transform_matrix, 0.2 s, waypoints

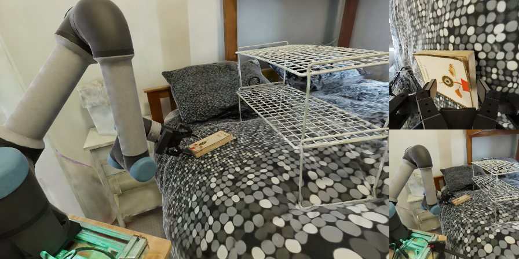R 505 -198 23, 55 -60 -59, -36 47 -81, 62. Camera -144 -516 424, 83 37 -42, 36 -93 -12
matrix: -0.758 -0.358 0.545 0.505 -0.651 0.466 -0.599 -0.198 -0.039 -0.809 -0.586 0.023; gripper: 0.062

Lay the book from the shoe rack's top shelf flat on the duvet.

matrix: -0.758 -0.359 0.545 0.501 -0.651 0.467 -0.598 -0.194 -0.040 -0.808 -0.588 0.022
